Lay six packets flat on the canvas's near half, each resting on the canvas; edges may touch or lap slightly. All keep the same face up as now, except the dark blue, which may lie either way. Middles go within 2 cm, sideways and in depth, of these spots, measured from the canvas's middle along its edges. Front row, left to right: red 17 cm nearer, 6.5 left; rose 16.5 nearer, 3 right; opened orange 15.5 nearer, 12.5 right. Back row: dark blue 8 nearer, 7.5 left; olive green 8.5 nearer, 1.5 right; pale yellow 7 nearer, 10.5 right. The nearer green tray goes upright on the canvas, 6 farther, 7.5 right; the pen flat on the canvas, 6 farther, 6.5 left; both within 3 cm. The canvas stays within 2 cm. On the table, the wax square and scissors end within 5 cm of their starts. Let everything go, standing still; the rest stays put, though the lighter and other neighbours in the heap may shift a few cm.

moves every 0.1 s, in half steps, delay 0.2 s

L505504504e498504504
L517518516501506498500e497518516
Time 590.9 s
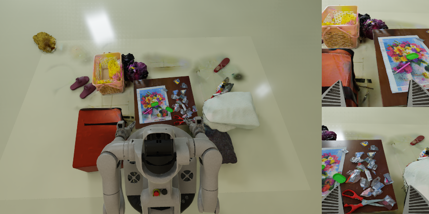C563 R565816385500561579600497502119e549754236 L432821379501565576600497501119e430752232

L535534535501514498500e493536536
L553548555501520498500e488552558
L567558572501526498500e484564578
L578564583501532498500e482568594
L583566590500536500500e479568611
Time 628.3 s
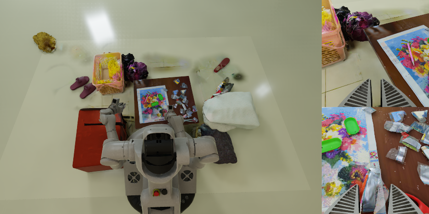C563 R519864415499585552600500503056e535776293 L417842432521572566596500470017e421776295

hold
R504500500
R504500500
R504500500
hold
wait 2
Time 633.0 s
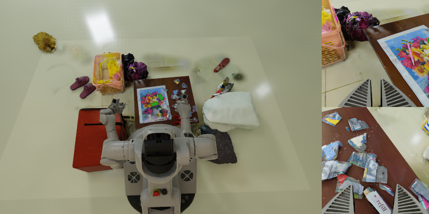C563 R559865447523582552592498462077e534771321 L417842432521572566596500470017e421776295

R498494510
R496498505
R498498506
R498498504
R498498504
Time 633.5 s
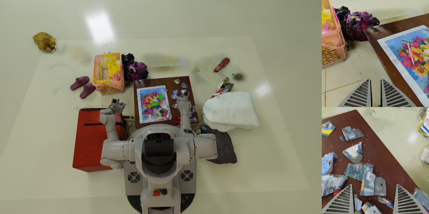C563 R560864450524582552591499460077e533768327 L417842432521572566596500470017e421776295

R498498504
R498498504
R498498504
R498498504
R498498504
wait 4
R502508510497500501495
R507514518495502502495
R511512526495502502494
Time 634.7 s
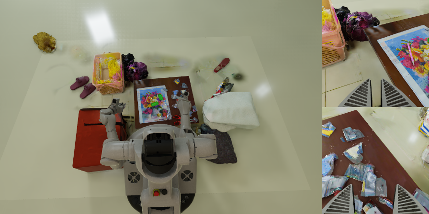C563 R559865451523582552591500459076e533767329 L417842432521572566596500470017e421776295

R511512526495500502494
R508516521494500504494
R507508514497502503494
R501504507e518498514
R499510502497500503500e518500510
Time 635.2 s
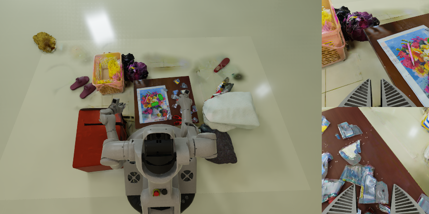C563 R562869455522585547591499459064e536763338 L417842432521572566596500470017e421776295

R507512494
R503506497
R496504494
R495504491
R494504493497500501495
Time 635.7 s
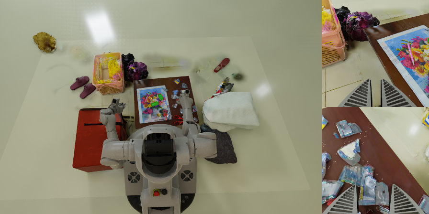C563 R562870455521586546591500458062e538762340 L417842432521572566596500470017e421776295

R493508491497500501495
R493504495497500501494
R495502496499500502494
R495502496499500502494
R497502497500500500494
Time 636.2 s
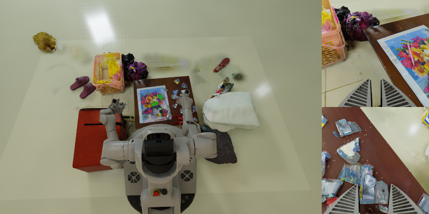C563 R562871455521586546591500458053e538762340 L417842432521572566596500470017e421776295

R496506494497500501495
R496506494497500501495
R498492495503500499507
R498482495505500498500
R494482489506498496500
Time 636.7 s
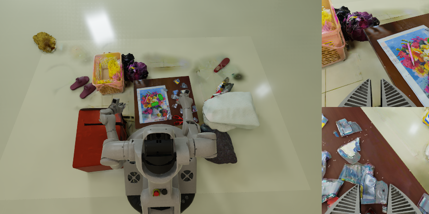C563 R562869455522586547591500458052e537763339 L417842432521572566596500470017e421776295

R492480488506498496500
R497478488507500494500
R498478488507500494500e506524459
R496488490e511520470
R507500490
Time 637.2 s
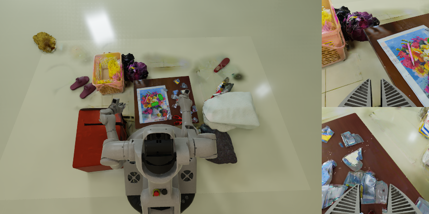C563 R560862455524581553591500459052e536767332 L417842432521572566596500470017e421776295

R503504493
R498504495
R498504495
R496504494
R496504494
R497502497
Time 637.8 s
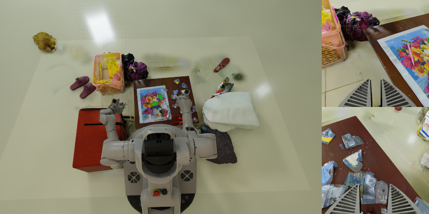C563 R561862454525581553591500458052e537768330 L417842432521572566596500470017e421776295

R497502497
R497502497
R497502497
R497502497
R497502497
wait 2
R440506488500482500500e492508477
R304516445496446498500e471520429
R198522387491420501500e455524392
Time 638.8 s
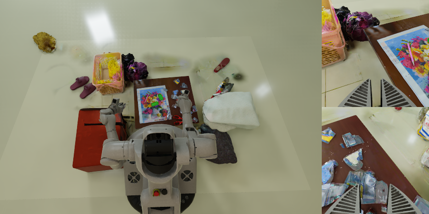C563 R559862454524581554592500460052e537769328 L417842432521572566596500470017e421776295

R299520406492450503500e469514426
R383512426494472504500e482506451
R444504463498486499500e491502475
R467504480497494501500
hold
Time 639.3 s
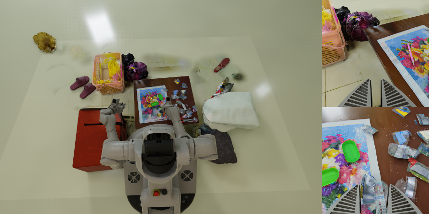C563 R511864436499583556600500503052e531772313 L417842432521572566596500470017e421776295

hold
hold
hold
hold
hold
hold
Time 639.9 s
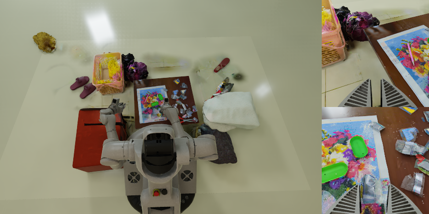C563 R511864435499583555600500502052e530772312 L417842432521572566596500470017e421776295

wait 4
R502510501497500501500
R502518501494500499500
R497518501494498499500
R492514503
R495514502497500501500
R497510503e513502510
R496504505e517504507
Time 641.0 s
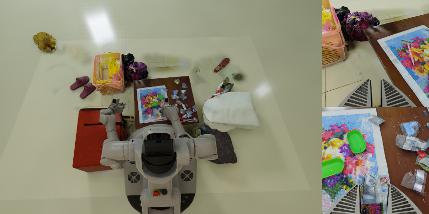C563 R512869435500586552600499503052e530771315 L417842432521572566596500470017e421776295

R504502506503500499514
R500500504502498501513
R497498501500498500508
R496498500
R493498501
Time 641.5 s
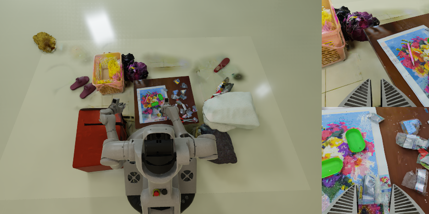C563 R512870435499586551600499502063e532772316 L417842432521572566596500470017e421776295

R494498499
R494488498502500501500
R493476495504500502500
R493476486506498501518
R494478482508498501518
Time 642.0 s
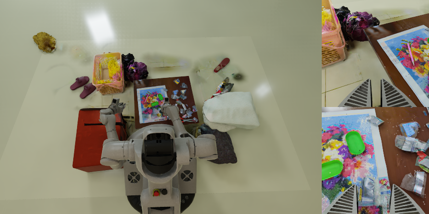C563 R512868436500585552600499502063e532772316 L417842432521572566596500470017e421776295

R498480480509498499510
R502490486
R501500492
hold
hold
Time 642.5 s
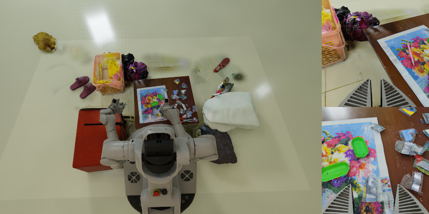C563 R511863434498582557600500503080e533774309 L417842432521572566596500470017e421776295

hold
R510500507501504498500e503500503
R539500532503514499500e515500521
R573500557506526501500e530500541
R615498573507538499500e541498557
R640500564503544497500e545494563
R634496548502542496500e539492556
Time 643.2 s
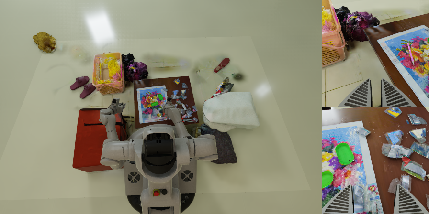C563 R525864441509581558599500485080e537774314 L417842432521572566596500470017e421776295

R595494532501530498500e527492540
R540494517500512500500e511496520
R509496508
R500498504
hold
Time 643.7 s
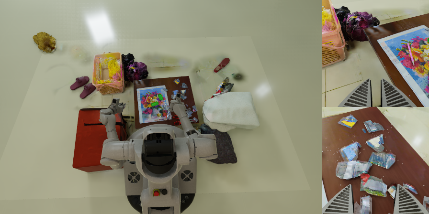C563 R544864447522581555594498465080e543773322 L417842432521572566596500470017e421776295

hold
R503502512500500500495
R508508523500500500495
R508506532502500501494
R509504534502500501494
R507502529502498501494
R505508524503498499495
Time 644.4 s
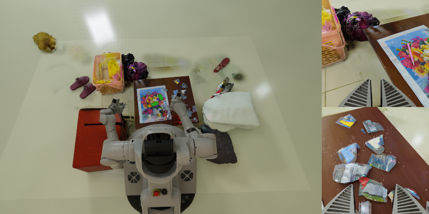C563 R545867451522581554594498465071e543771327 L417842432521572566596500470017e421776295

R506514522e484486523
R502512516e483488519
R492508509
R495506507
R497504503
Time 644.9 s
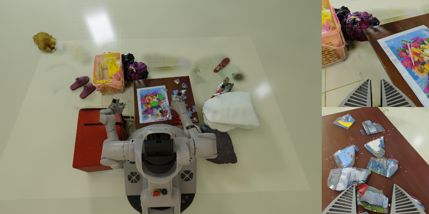C563 R547870454522581555594498466067e541769331 L417842432521572566596500470017e421776295

R496502498
R496502494
R498504488
R499504487
R500504485
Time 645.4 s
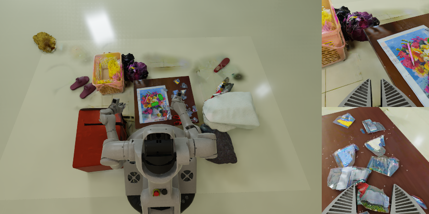C563 R546871454521581555594499466067e541769330 L417842432521572566596500470017e421776295

R497504486
R491506490
R492506492498500499495
R493504495498500499495
R497502497500500500494
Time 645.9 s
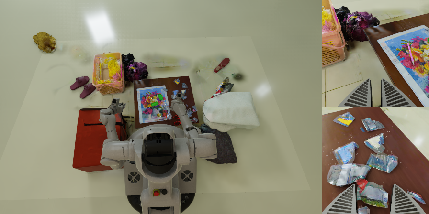C563 R546871452521581555594499466064e541770328 L417842432521572566596500470017e421776295

R499502497500500500494
R499502497500500500494
R499502497500500500494
R499502497498500499494
R499502497498500499495
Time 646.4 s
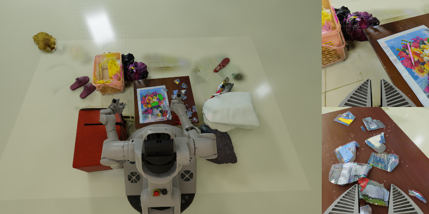C563 R545871452521581555594499465057e541770328 L417842432521572566596500470017e421776295

R499502497500500500495
R499492497500498500494
R499482497500498500495
R502476496498500499495
R502476496497502501507
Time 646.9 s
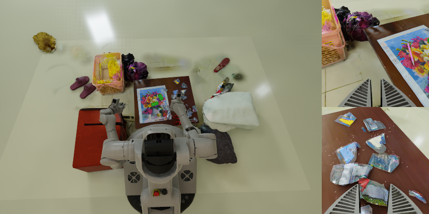C563 R545869452521580556594498466054e541770328 L417842432521572566596500470017e421776295

R499474497
R497486497e489502491
R497498497e488500493
R491504496
R494502498
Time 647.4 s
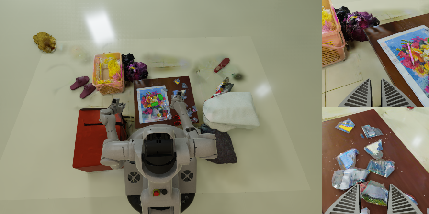C563 R546864452522581554594498465053e541771327 L417842432521572566596500470017e421776295

hold
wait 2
R490498502502494501500e502504494
R469492511504484500500e507506490
R441488516510470498500e512510483
R408484513510456498500e515514476
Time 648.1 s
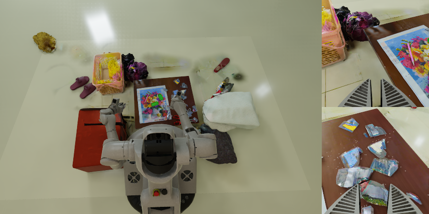C563 R543863453519580557595499470053e541771325 L417842432521572566596500470017e421776295

R385488494508446497500e519516471
R368492474505440498500e523516466
R360504445503438499500e526516463
R366512421498440499500e527516462
R382520404494444498500e526514465
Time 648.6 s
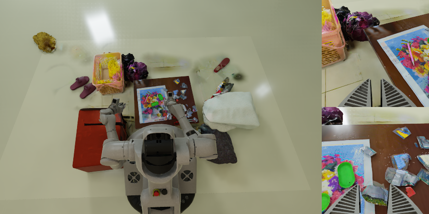C563 R511860450490576565599499517053e545774319 L417842432521572566596500470017e421776295

R404522403493452497500e521510470
R431520416494464499500e519508476
R461514444496478500500e513504484
R486510472498490499500e505502493
R498506490
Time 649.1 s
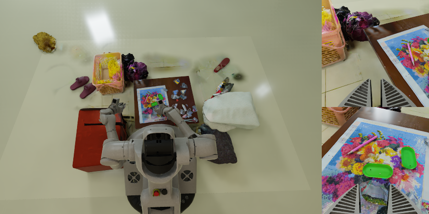C563 R489864431468578553586500551053e549777313 L417842432521572566596500470017e421776295

R498504495
R497502497
hold
hold
hold
hold
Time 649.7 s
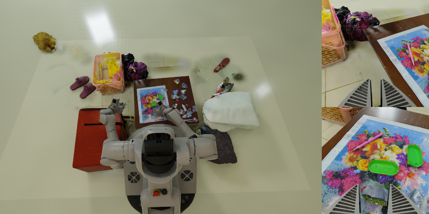C563 R489864429467578553585500552053e550777312 L417842432521572566596500470017e421776295

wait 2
R500512500
R500524500
R502518501
R498510504
R496508505
R496506505
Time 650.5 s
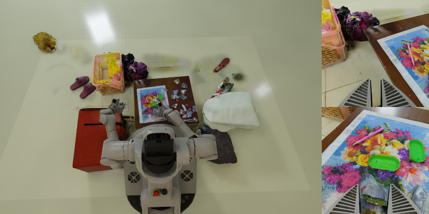C563 R489869428468579552585500553053e550777312 L417842432521572566596500470017e421776295

R497502507
R496498509500500500514
R498498506500500500513
R498496504500500500508
R498496504
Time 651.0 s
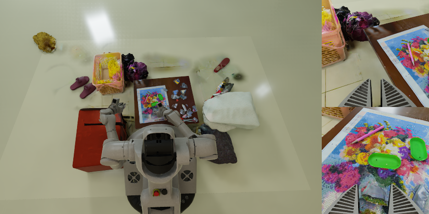C563 R489870429468579552585500553065e549777312 L417842432521572566596500470017e421776295

R498496504
R498496504
R499486502
R500474500
R503470497500502500506
R511474494500502500506
R510476491
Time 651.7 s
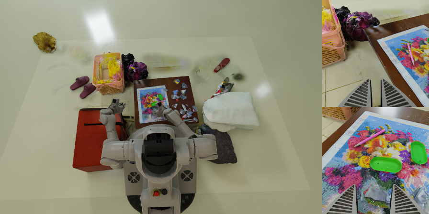C563 R488867429467579552585500553066e550777312 L417842432521572566596500470017e421776295

R509474495
R506472496
R504476500
R503488499
R504496500
